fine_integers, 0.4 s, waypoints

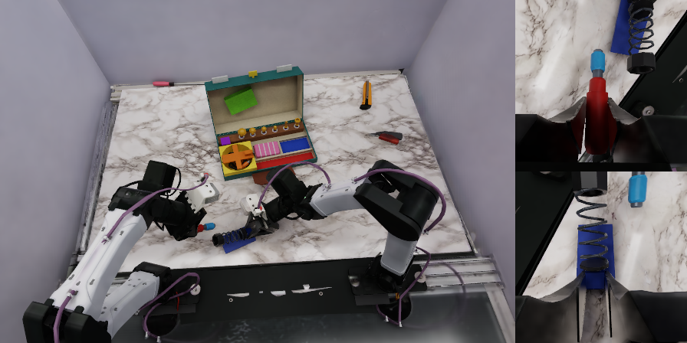R 149 63 29, -33 85 -41, 93 37 0, 22. L 145 214 98, 13 -47 -87, -84 -52 15, 26. Camera -127 40 890, 48 -1 -88, -5 -100 -2
14936,6338,2904,-11689,-17184,-7563,2213,14460,21407,9758,24091,-12800,4952,2579

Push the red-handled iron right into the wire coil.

14903,6286,2904,-11656,-17181,-7538,0,14284,19225,13089,25097,-13633,2437,0
